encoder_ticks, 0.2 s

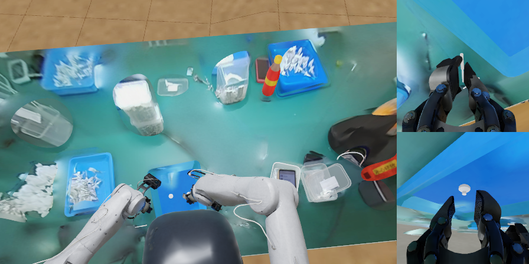R joints 11 -90 -58 -76 -154 -6 -16, 445 3 39, 23 28 -93, -85 53 -5, 30. L joints 53 -54 -40 -93 44 1 -75, 398 191 54, 13 -10 -99, -61 -79 0, 2. Camera 75 -23 1335, 46 -2 -89, -6 -100 -1
2173,1026,1384,1188,300,1982,1869,30,2650,1436,1590,993,2553,2062,1191,2

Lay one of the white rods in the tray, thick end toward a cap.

2206,1048,1382,1155,306,2002,1859,40,2640,1402,1605,994,2569,2107,1175,0
